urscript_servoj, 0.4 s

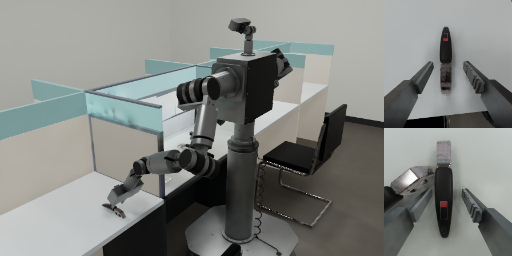R joints 139 -89 -13 62 22 -53 -98, 464 -164 28, 49 9 -86, 19 -98 0, 44. L joints 106 53 -80 -88 -32 31 -4, 292 634 56, 57 -5 -82, -8 -100 0, 45. Camera -761 1504 906, 55 -76 -34, -81 -59 0
servoj([2.4299, -1.5500, -0.2222, 1.0791, 0.3838, -0.9235, -1.7169]) # right
rq_move(113) # right
servoj([1.8573, 0.9325, -1.4033, -1.5349, -0.5582, 0.5436, -0.0755]) # left
rq_move(107) # left

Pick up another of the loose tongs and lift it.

servoj([2.4262, -1.5668, -0.2359, 1.0232, 0.3951, -0.8794, -1.7297]) # right
rq_move(137) # right
rq_move(105) # left
